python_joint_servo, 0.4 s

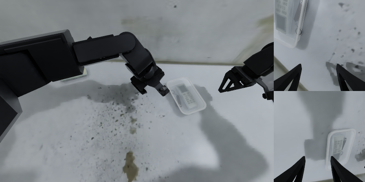R joints -76 67 102 -99 75 4 -64, 464 -319 99, -14 33 -93, -32 88 36, 48. L joints 63 -17 -81 90 21 -63 -44, 494 -35 76, 10 -33 -94, -60 74 -32, 65. Torso joints 92. Base. Camera 220 27 500, 50 -1 -86, 0 -100 1
right.servo_j([-1.319, 1.174, 1.786, -1.720, 1.311, 0.061, -1.109])
right.gripper.move(0.048)
left.servo_j([1.096, -0.290, -1.411, 1.579, 0.371, -1.103, -0.760])
left.gripper.move(0.065)
torso.move(0.092)
base.move(0.000, 0.000, 0.000)

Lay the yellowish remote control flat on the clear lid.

right.servo_j([-1.344, 1.312, 1.790, -1.663, 1.331, -0.108, -1.178])
left.servo_j([1.059, -0.549, -1.324, 1.605, 0.536, -1.038, -0.810])
left.gripper.move(0.066)
base.move(0.000, 0.000, -0.001)
